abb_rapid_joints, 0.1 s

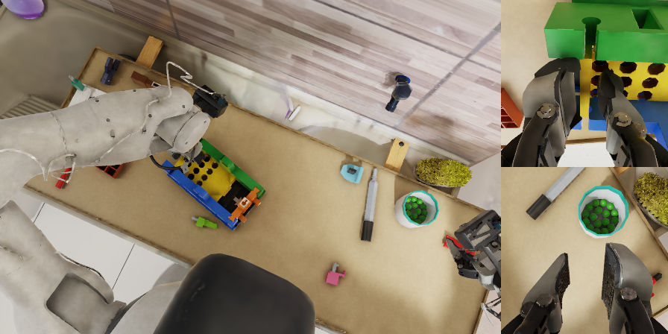R joints -97 1 129 -106 23 -36 78, 386 -329 208, 36 55 -75, 84 -54 2, 27. L joints 113 58 -118 -114 -56 23 -56, 351 222 89, -1 3 -100, -24 -97 -3, 14. Camera 189 1 1060, 19 8 -98, 40 -91 0
T_ROB_R: MoveAbsJ [-96.6,1.2,129.1,-106.3,23.2,-35.6,77.9], vmax, fine, tool0;
T_ROB_R: g_MoveTo 26.5;
T_ROB_L: MoveAbsJ [112.7,57.6,-117.6,-113.9,-56.5,22.6,-55.6], vmax, fine, tool0;
T_ROB_L: g_MoveTo 14.1;

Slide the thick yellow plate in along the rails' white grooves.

T_ROB_R: g_MoveTo 27.1;
T_ROB_L: MoveAbsJ [113.5,59.0,-119.5,-114.4,-58.2,24.5,-54.8], vmax, fine, tool0;
T_ROB_L: g_MoveTo 13.5;
